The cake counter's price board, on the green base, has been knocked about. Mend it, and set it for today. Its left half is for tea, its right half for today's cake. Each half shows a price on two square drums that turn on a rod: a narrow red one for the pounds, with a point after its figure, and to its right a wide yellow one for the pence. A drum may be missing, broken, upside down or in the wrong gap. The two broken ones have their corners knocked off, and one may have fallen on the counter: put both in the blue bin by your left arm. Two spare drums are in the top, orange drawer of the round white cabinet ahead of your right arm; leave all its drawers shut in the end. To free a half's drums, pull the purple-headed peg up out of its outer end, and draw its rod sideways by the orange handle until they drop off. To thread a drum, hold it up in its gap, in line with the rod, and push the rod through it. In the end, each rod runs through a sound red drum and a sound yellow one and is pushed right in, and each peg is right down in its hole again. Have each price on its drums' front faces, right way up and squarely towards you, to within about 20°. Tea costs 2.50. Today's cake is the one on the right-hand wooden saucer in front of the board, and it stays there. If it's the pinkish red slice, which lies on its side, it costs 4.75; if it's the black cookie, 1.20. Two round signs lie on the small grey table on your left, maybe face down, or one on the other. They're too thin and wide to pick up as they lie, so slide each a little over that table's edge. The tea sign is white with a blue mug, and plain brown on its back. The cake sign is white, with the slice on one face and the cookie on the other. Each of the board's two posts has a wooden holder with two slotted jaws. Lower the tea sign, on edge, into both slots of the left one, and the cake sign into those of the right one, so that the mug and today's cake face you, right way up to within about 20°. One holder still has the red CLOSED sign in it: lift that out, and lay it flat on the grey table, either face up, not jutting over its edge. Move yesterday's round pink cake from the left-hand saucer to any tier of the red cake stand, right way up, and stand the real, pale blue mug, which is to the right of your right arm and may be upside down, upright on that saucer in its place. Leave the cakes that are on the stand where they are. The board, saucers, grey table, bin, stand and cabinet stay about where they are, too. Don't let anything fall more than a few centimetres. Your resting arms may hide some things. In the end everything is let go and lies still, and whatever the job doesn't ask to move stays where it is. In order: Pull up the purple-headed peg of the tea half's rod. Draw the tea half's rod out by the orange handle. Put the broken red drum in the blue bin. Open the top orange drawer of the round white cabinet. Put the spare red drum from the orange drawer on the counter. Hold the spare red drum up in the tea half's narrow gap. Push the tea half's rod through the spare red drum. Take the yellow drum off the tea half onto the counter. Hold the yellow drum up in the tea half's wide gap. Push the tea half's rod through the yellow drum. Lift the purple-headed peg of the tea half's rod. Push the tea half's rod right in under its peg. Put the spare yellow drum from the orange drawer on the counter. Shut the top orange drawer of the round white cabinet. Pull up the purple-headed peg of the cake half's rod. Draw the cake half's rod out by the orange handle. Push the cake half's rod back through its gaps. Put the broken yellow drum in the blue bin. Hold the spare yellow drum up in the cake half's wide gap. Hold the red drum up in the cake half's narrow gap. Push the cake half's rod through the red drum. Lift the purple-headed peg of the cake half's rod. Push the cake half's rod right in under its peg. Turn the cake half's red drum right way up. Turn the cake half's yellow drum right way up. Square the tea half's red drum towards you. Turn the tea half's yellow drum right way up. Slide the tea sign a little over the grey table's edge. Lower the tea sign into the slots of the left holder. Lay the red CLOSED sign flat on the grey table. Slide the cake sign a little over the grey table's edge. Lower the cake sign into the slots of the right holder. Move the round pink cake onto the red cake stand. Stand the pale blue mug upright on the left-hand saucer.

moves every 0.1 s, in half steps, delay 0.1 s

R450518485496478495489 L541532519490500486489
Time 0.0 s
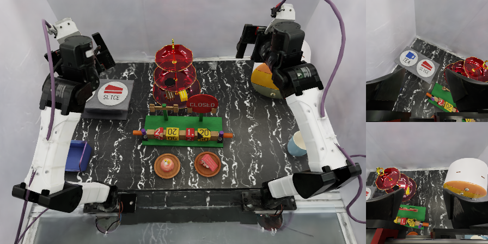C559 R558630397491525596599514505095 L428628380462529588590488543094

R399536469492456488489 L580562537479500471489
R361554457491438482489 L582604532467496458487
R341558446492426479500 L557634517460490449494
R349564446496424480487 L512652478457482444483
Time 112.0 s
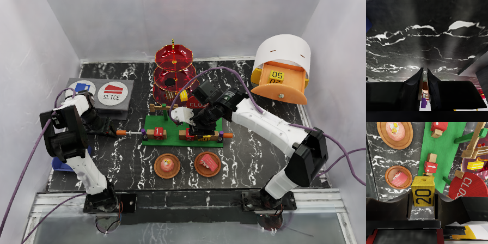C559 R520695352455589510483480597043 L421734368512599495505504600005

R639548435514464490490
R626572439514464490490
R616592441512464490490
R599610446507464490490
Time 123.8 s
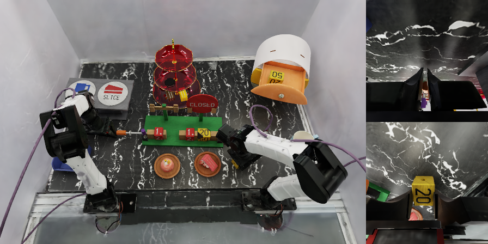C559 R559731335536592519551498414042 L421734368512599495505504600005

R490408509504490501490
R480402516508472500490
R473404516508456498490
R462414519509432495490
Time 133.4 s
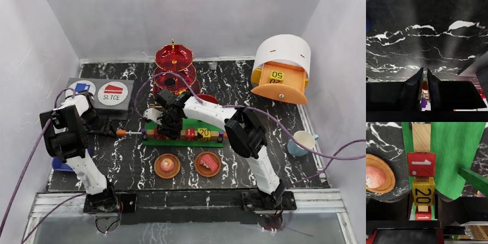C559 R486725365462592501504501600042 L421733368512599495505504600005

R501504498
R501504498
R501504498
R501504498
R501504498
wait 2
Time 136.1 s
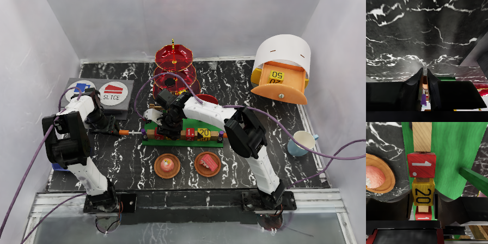C559 R487726365462593500504501600042 L426729368506600500504500600005

L543486496504500491500
L545484497503500489500
L500500500500500500500
L500500500500500500500
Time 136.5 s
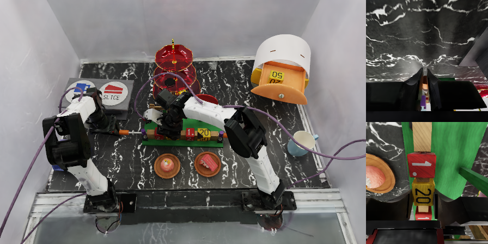C559 R487726365463593500504501600042 L426729368502600501503499600005

hold
L504500501
R501498502
R501494502
R501496502
R500494500
R500494500
R501494502
R501496502
R500494500
R500494500
R501496502
R501496502
R500496500
R500496500
R500496500
R500496500
R500496500
R500496500
hold
R499496502
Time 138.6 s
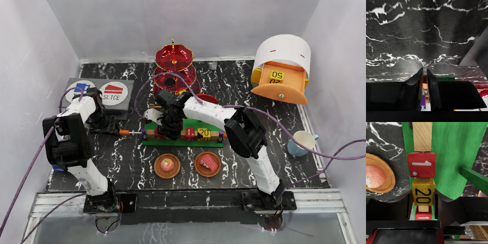C559 R487726365463593500504502600042 L427729368503600501503499600005

R499496502
hold
L496502499
L493502498
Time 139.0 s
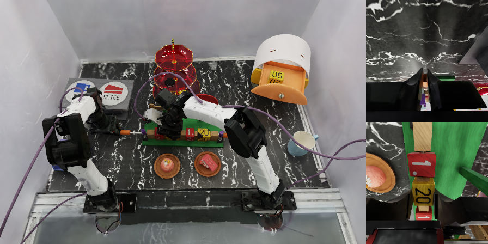C559 R487725365463593500504502600042 L428729368505600502503498600005

L493502498
L491502498
L493502498
L496502499
L491498498
L485494498503502503500
L485492498
L491490496503502503500
L493488498506502505500
L499486498506500505500
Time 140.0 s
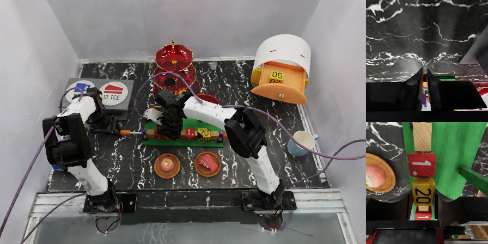C559 R487725365463593500504502600042 L427729368505600502504498600005

L505486496506500505500
L507488496
L511490495
L513492494
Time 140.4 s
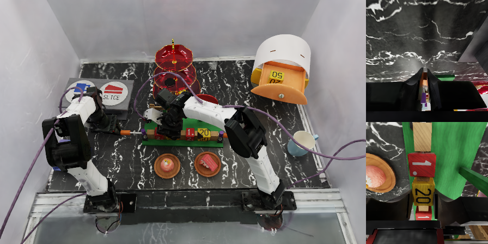C559 R487725365463593500504502600042 L428727368504600503505497600005

L513492494
L517492493
L519490493504498499500
L517492493
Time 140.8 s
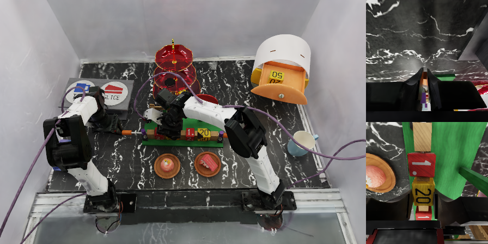C559 R487725365463593500504502600042 L430727368503600504505496600005

L519490493
L519490494
L519492494
L521492494
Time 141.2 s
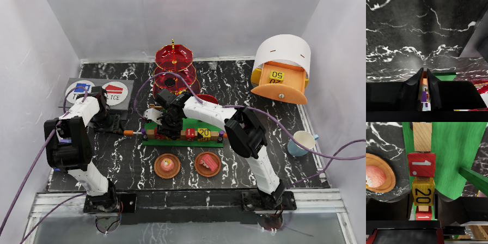C559 R487725365463593500504502600042 L432727368503600504506496600005

L521492494
L519492494
L515492494
L512492492
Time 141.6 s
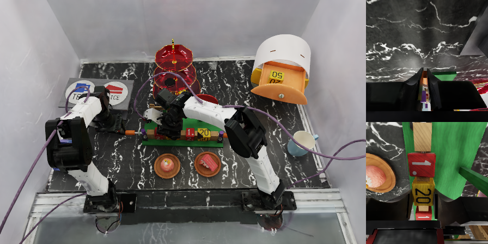C559 R487725365463593500504502600042 L433727368501600504505496600005

L512492492
L510492493
L511494495
L507496496
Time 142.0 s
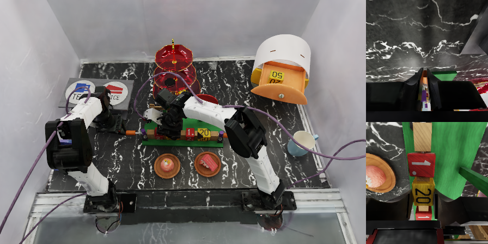C559 R487725365463593500504502600042 L434726368501600505505495600005

L506500498
L504500499
hold
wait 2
R500500500500500500520 L491504498
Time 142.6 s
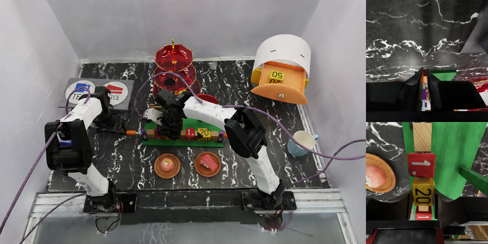C559 R487725365463593500504502600042 L434725368502600505504494600005

R500500500500500500520 L482506501
R500478500503500503517 L479518500494500493500
R501456498506500507500 L479532500488500493500
R501424498510500514500 L479548500483502490500
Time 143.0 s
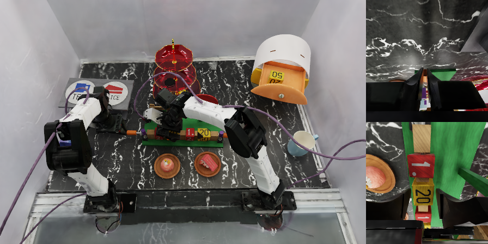C559 R486725365462593501504501600061 L434725368505600505503495600005

R502392499516500518500 L483558499478504488500
R468356497515504546493 L485540504485504492500
R435336492511506568493 L484520511495504497500
R403376489505504582486 L484502517503506503500
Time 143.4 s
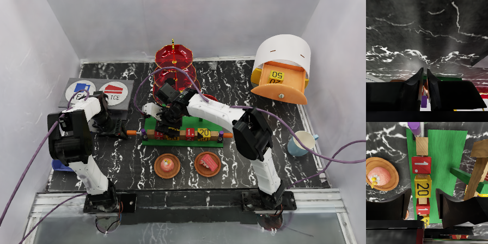C559 R482709366448585507505495600055 L434733365513599493502506600005

R387428483497502584488 L482498518506504505500
R389496484493498577491 L480500518504504505500
R394532487493496569500 L480500518504504505500
R418542490499496552500 L482502516504504505500
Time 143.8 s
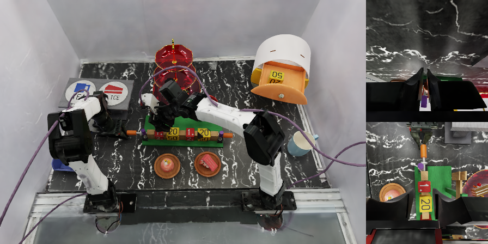C559 R469706364422562507509499600044 L434732367514599495503504600005

R439550497501496539500 L485506506
R464536498503498524500 L491508498
R481520499502498514500 L494506500
R489504497502500508500 L494504500
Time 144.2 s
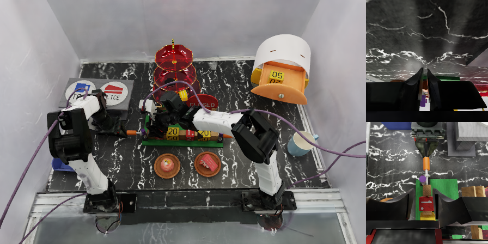C559 R462712365414550506507500600044 L433733367513599495505504600005

R494502495 L496502501
R498508492
R502510491
R504514491
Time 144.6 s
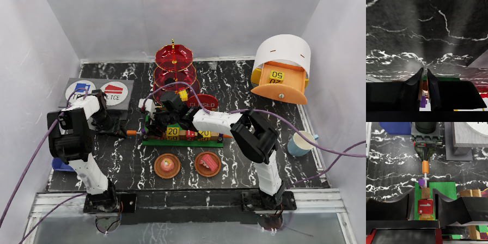C559 R461711365412547507507499600044 L432733367512599495505505600005

R504514493
R503508497
hold
hold
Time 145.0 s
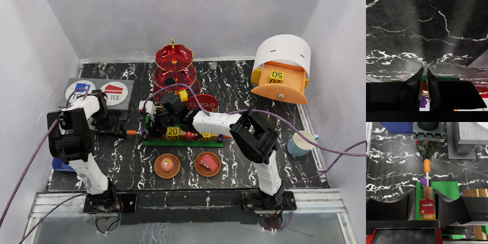C559 R461712364412548506507500600044 L432733367512599495505504600005

hold
R492508502500500500493
R484512503500498500493
R478516502500498500493
R478514502
R477502507
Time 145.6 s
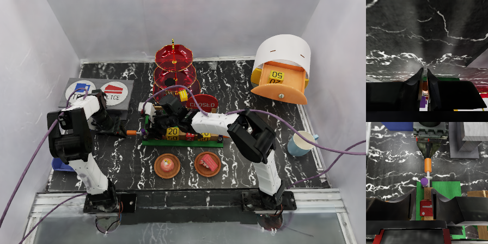C559 R460717363413550504506502600036 L432733367512599495505504600005

R474488512503498503500
R472490512
R470492513
R474496510
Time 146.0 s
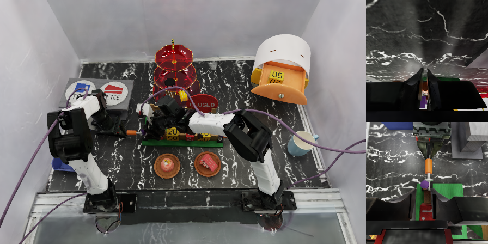C559 R458717363413549504505501600036 L432733367512599495505504600005

R479494508
R484492509
R488488510
R490488509
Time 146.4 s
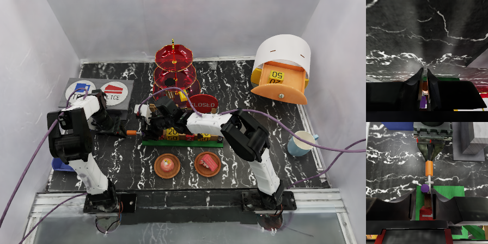C559 R456718363413549503505501600036 L432733367512599495505504600005

R490488509
R490488509
R492490509
R495496506
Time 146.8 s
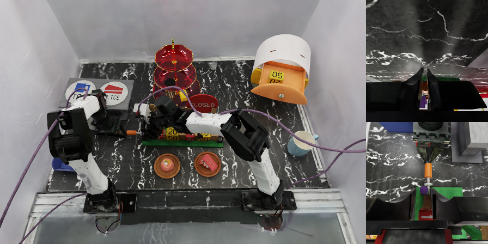C559 R455716364412548504505500600036 L432733367512599495505504600005

hold
R502506499
R504506499
hold
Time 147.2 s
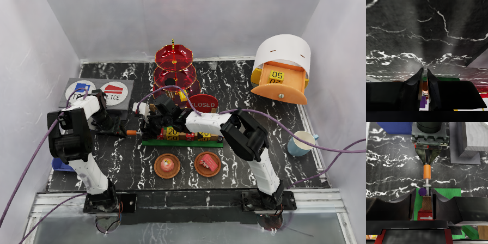C559 R455716364413548504505500600036 L432733367512599495505504600005

hold
hold
R500500500500498500492
R500500500500498500492
R500500500501498502484
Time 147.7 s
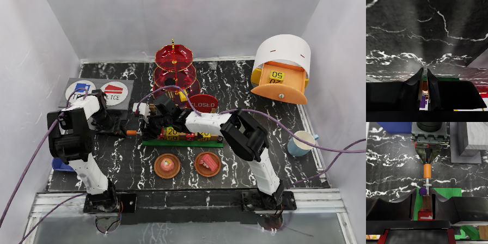C559 R455717364413549504505501600028 L432733367512599495505504600005

R500498500501498502484
R500498500501498502485
R500498500501500502489
R500498500501498502493
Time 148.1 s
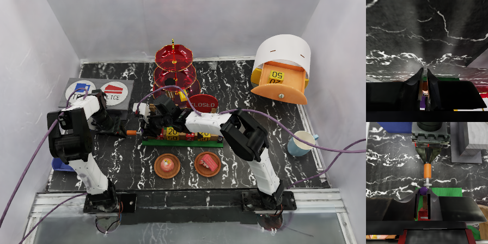C559 R455717364413549504505501600017 L432733367512599495505504600005

R500498500501498502494
R500498500501500502494
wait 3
R502488499
R502476499504500505490
R503462495504500507490
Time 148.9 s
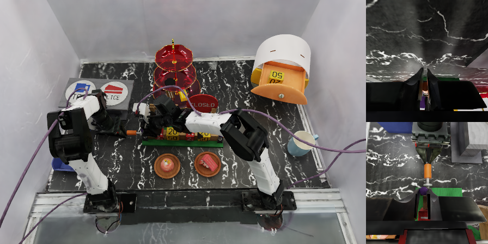C559 R455717364413549504505501600017 L432733367512599495505504600005

R504450493507498508490
R505428490508498512490
R509408489510498514490
R507410490510498514490
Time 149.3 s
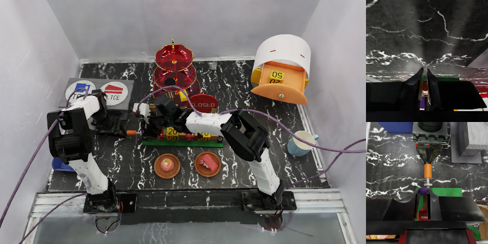C559 R455715364412547504505500600017 L432733367512599495505504600005

R505424490508498512490
R506450492504500507490
R508472493
R508478493
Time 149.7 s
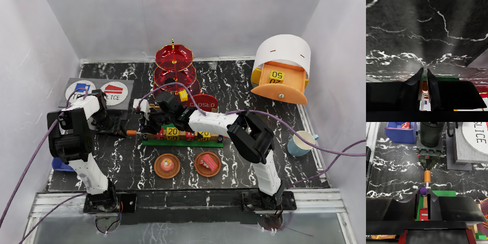C559 R455708364410543505504497600017 L432733367512599495505504600005

R508478493
R507478494
R505478494
R503488497
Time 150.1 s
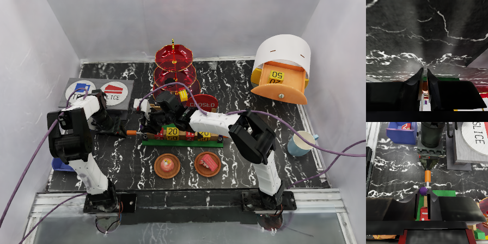C559 R455705363409542506504496600017 L432733367512599495505504600005

R503502497
R503512497
R501514498
R500510500
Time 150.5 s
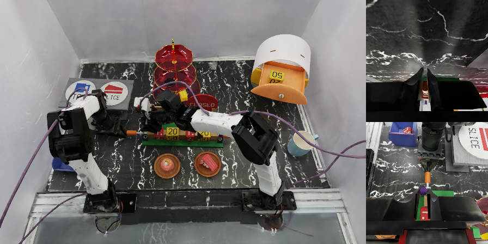C559 R456704363409542505504496600017 L432733367512599495505504600005

R498508501
R498506501
R498504501
R499506502
R499506502
R499504502
R499504502
R499504502
R499504502
R499504502
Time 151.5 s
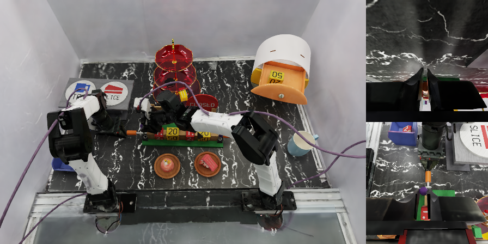C559 R456704363410542506505497600017 L432733367512599495505504600005

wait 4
L504496499
L508492500502498501500
L510490499
L513488500
L516482504507498502500
L514480504507498502500
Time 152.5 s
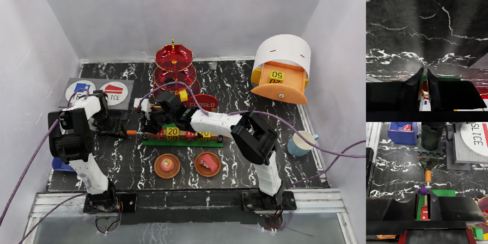C559 R456705363410543505505497600017 L434733367512599494504505600005

R498496501 L514478504509498502500
R498496501 L514478506509498502500
L514480504506498500500
L516480506508498500500
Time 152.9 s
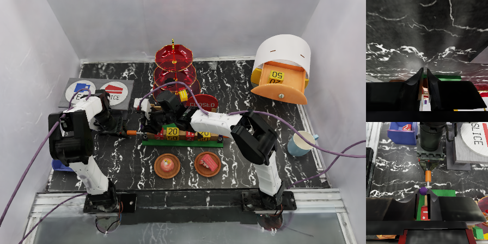C559 R456705363410543505505497600017 L435732367511599496503503600005

L518480505508498500500
L518480505508498500500
L520478505508500500500
L521478507508500500500
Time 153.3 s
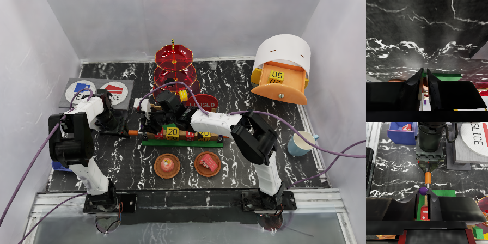C559 R456705363410543506505497600017 L437730367510599498503502600005

L520480505508500500500
L520480505508500498500
L520480505508498498500
L518480505508498498500
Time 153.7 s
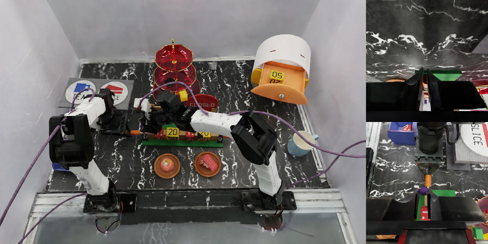C559 R456705363410543506505497600017 L439729367510600499503500600005

L522478504508500498500
L522478504508500498500
L522478504508500498500
L518480503507500496500
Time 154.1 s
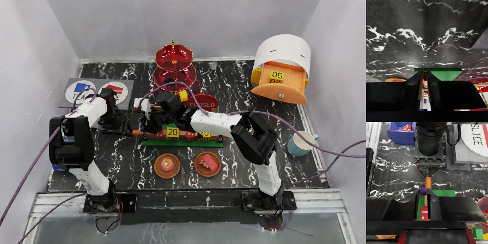C559 R456705363410543506505497600017 L441728367509600501503499600005

L514484504505498496500
L514484504505500494500
L514484504505500494500
L514484504505500494500
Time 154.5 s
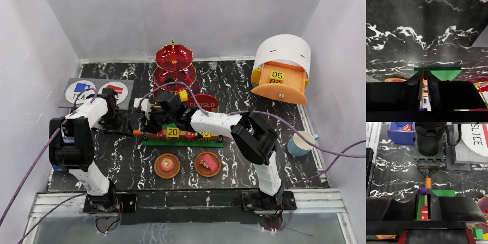C559 R456705363410543506505497600017 L441728367508600501502498600005

L514484504505500494500
L514486504505502494500
L500500500500500500500
L500500500
hold
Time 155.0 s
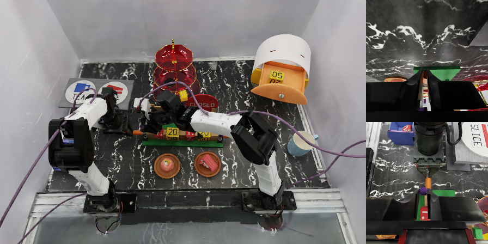C559 R456705363410543506505497600017 L441727367508600503502497600005

hold
R498506501 L487498500
R498512501 L479496500
R497516503499500498490 L471494500
R498518501 L473494500
R498522501498500494490 L473494501
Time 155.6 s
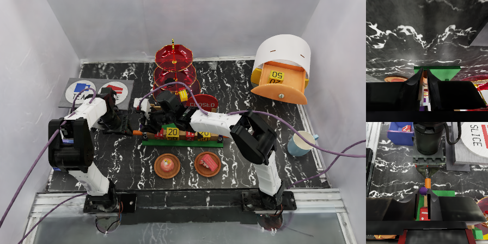C559 R455706363410543506505497600017 L441727366510599502501498600005

R499520502 L478496504
R499520502 L481496506502504506500
R502524501496500495490 L479496506502502506500
R502526501496500495490 L479496506502502506500
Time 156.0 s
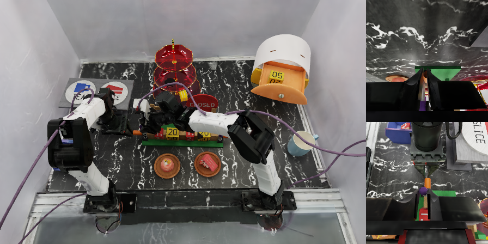C559 R455707364410543505505497600017 L441726366511599501502498600005

R502522501 L481498506502502506500
R502516501 L485500504
R504510501 L490502501
R504506501 L494504500
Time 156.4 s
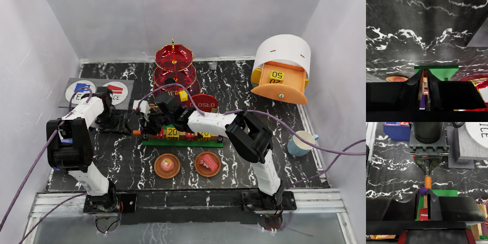C559 R455710364411545505505498600017 L439725367510599503503497600005

R504506501 L494504500
R504506501 L496504499
R502506499 L498504499
R502506499
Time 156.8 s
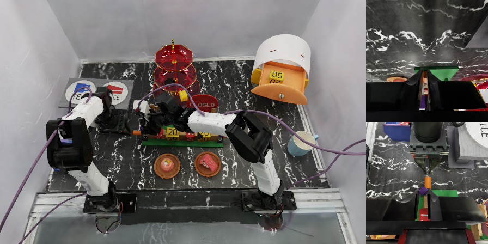C559 R455710364411545505505498600017 L438725367509600503503497600005

R501506498
R502504499
R501504498
R501504498
R501504498
R502504499
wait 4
R503502497
R508502498
R508502498
R505502496
R507502496
R507502496
R508502498
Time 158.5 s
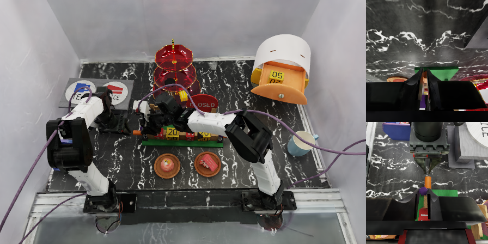C559 R455711364411545505504498600017 L438726367509600503503497600005

R506500498
R504496499
R502494501
R502492501
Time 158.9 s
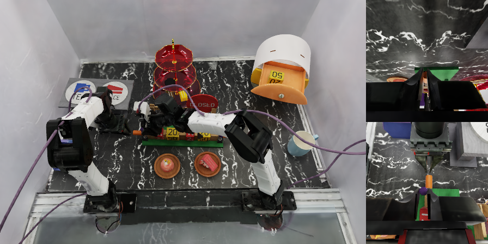C559 R456712363411546504504499600017 L438726367509600502503497600005

R501490502
R501490502
R501490502
R501490502
R501492502
R500492500
R500492500
R500492500
R500492500
R500492500
R500496500
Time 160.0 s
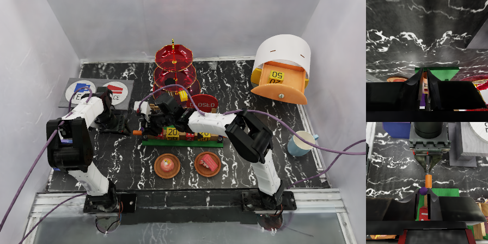C559 R456711363411545504504499600017 L438726367509600502503498600005

hold
hold
hold
R498502501499500498504
R496502501
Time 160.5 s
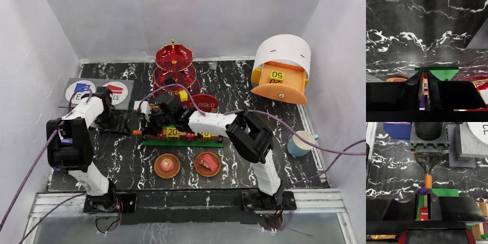C559 R456711363411545504504499600017 L438726367509600502503497600005

R497506503
R495510504
R493514504499500498500
R493520504497500497500
R493524504
R493530504
R493530504
R493528504
R493528504
R493528504
R493528504
R493528504
R493528506
